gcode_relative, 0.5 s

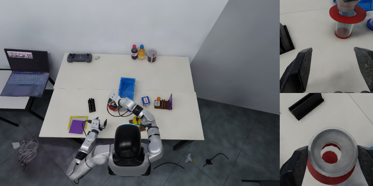R 369 135 116, 34 63 -70, 88 -48 0, 64. L 248 206 88, 91 -22 -36, -23 -97 0, 57. Camera -102 -35 1129, 48 -2 -88, 0 -100 2

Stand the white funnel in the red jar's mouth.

T1 G91 G1 X-2.0 Y-2.1 Z-4.8 A0.0 B0.0 C0.0 S23.3
T2 G91 G1 X0.0 Y0.0 Z0.0 A0.0 B0.0 C0.0 S58.1
